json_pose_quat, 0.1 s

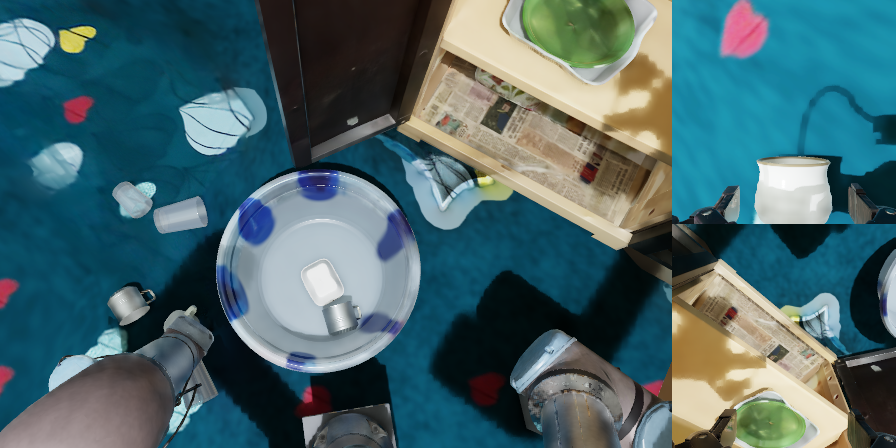R 376 -274 622, 47 3 -88, -2 100 3, 87. L 109 663 60, -32 9 -94, 92 25 -30, 86. Camera 209 219 1101, 24 -4 -97, -14 -99 0
{"right": {"position": [0.376, -0.274, 0.622], "rotation": [0.243, -0.007, 0.970, 0.015], "gripper": 0.087}, "left": {"position": [0.109, 0.663, 0.060], "rotation": [0.157, -0.611, -0.773, 0.067], "gripper": 0.086}}

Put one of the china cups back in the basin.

{"right": {"gripper": 0.088}, "left": {"position": [0.099, 0.665, 0.029], "rotation": [0.160, -0.610, -0.773, 0.070], "gripper": 0.087}}
